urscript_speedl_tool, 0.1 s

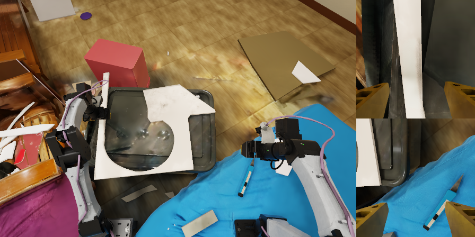R 287 712 230, -29 91 29, 95 31 -1, 66. L -429 854 464, -3 99 16, 99 2 10, 65. Camera 878, -1 88 47, 100 1 0

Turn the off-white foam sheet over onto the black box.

speedl(in_tool([0.000, 0.000, 0.000, 0.00, 0.00, 0.00]), a=5) # right
rq_move(76) # right
speedl(in_tool([-0.007, -0.006, 0.003, 0.00, 0.00, 0.00]), a=5) # left
rq_move(81) # left
